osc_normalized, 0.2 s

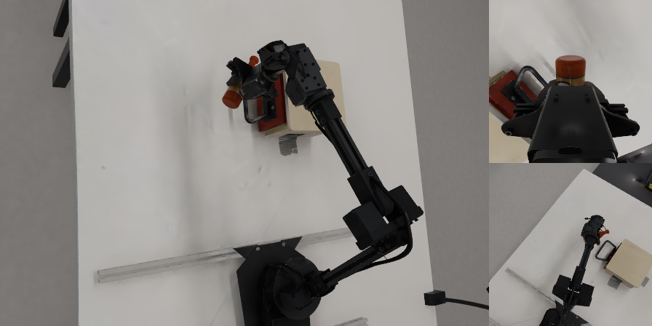R 373 108 118, 1 0 -100, 55 83 0, 31. Camera 148 501 766, 11 -51 -85, -6 -86 51

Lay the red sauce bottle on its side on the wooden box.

[-0.011, -0.168, 0.047, -0.008, -0.001, -0.042, 0.30]
